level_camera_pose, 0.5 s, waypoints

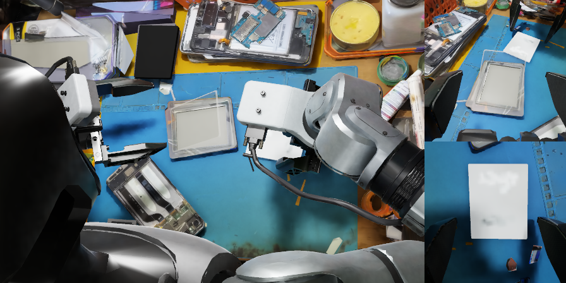R -84 705 224, -45 89 12, 29 2 96, 69. L -248 643 246, 89 40 20, 22 -1 -97, 77. Camera 729, -24 92 30, 97 26 0
R479676306455589512529502596069 L438661312589540520522499403077

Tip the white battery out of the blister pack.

R479680306455589512529502596069 L438661312589540520522499402077
